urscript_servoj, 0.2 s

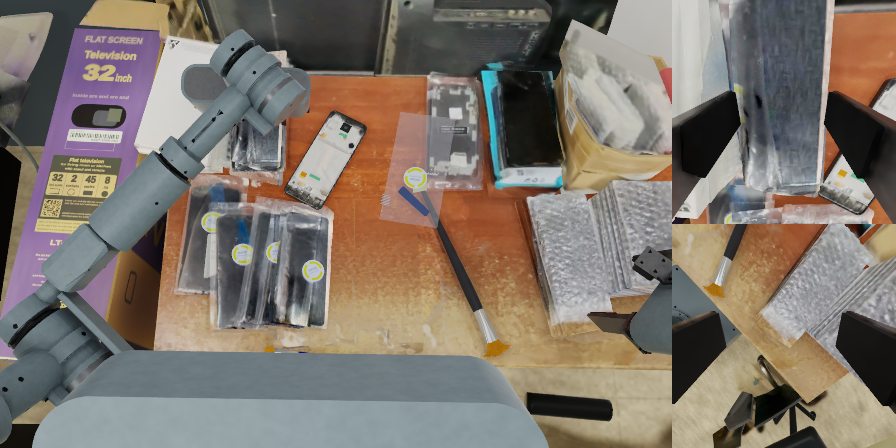R joints 155 -75 -75 -120 33 138 -42, 348 -362 155, 16 19 -97, 76 -66 0, 88. L joints -164 -107 131 -68 2 94 -42, 633 113 55, 27 4 -96, 0 -100 -4, 70. Camera 190 -12 927, 30 1 -95, 2 -100 0
servoj([2.6981, -1.3019, -1.3127, -2.1012, 0.5684, 2.4092, -0.7390]) # right
rq_move(1) # right
servoj([-2.8643, -1.8676, 2.2785, -1.1815, 0.0381, 1.6419, -0.7369]) # left
rq_move(52) # left

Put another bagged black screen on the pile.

rq_move(0) # right
servoj([-2.8628, -1.8660, 2.2777, -1.1876, 0.0367, 1.6449, -0.7369]) # left
rq_move(39) # left
